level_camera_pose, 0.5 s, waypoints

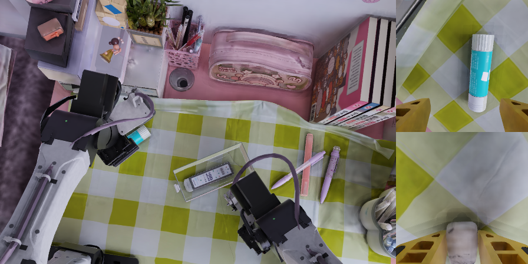R 135 940 5, 1 100 -2, 79 0 62, 24. L -168 861 194, 6 97 21, 62 13 -77, 60. Camera 955, 0 97 22, 100 0 0
R534735251501600498579500562024 L458715299506597521562513423060

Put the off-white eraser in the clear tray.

R534730252496600507579499561014 L462720297504599516555511417059
